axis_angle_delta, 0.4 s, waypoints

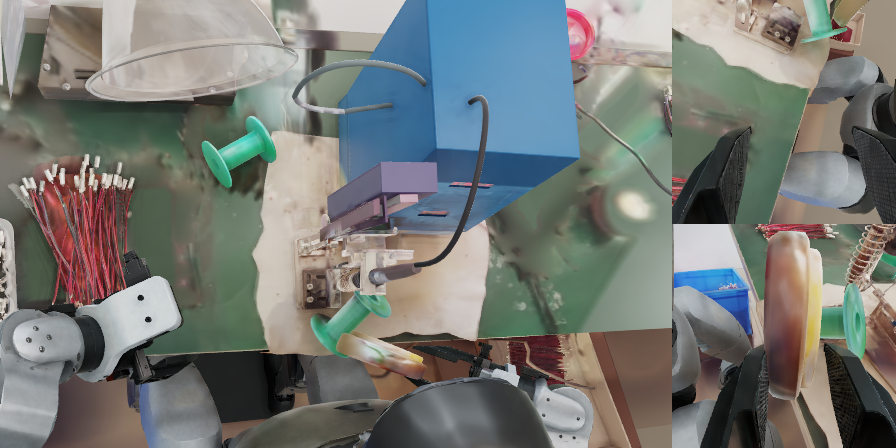R 73 -138 106, 38 85 -36, 93 -36 11, 29. L 135 134 143, 5 -77 -64, -93 -27 26, 57. Camera 143 191 852, 13 -31 -94, -7 -95 30

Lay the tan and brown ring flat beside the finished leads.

right position: -0.5 2.9 -0.3; rotation: 0.12 -0.61 0.78 11.6; gripper: 0.0
left position: -0.7 -1.3 -0.8; rotation: -0.13 0.25 -0.96 10.7; gripper: 5.6
